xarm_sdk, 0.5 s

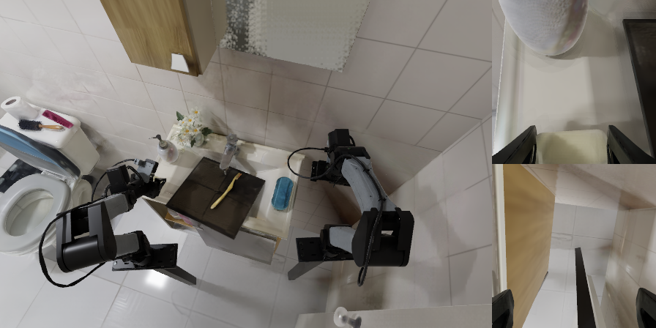R 225 -324 102, 21 -4 -98, -20 -98 0, 84. L 281 294 39, 66 -34 -67, -42 -91 5, 50. Camera -170 -29 965, 47 -1 -88, -4 -100 -1
right.set_servo_cartesian([225.2, -323.9, 102.0, -179.8, -12.1, -11.7])
right.set_gripper_position(727)
left.set_servo_cartesian([280.8, 294.5, 38.7, 175.9, -47.7, -21.6])
left.set_gripper_position(432)

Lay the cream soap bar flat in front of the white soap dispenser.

right.set_servo_cartesian([225.4, -324.0, 102.0, -179.8, -12.2, -11.7])
right.set_gripper_position(735)
left.set_servo_cartesian([289.5, 298.5, 3.6, 176.5, -52.1, -28.8])
left.set_gripper_position(401)
